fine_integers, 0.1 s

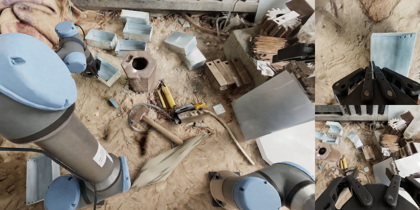R 372 -365 429, 49 1 -87, 0 -100 -1, 87. L 568 370 53, 1 1 -100, 83 -56 0, 4. Camera 85 9 754, 40 0 -92, 1 -100 0
37152,-36461,42917,-30313,-34,-7990,8744,56769,36975,5300,-27684,-14683,-222,394

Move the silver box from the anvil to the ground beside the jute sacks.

37152,-36461,42919,-30313,-34,-7990,8749,56713,36982,5018,-27678,-14691,-200,19
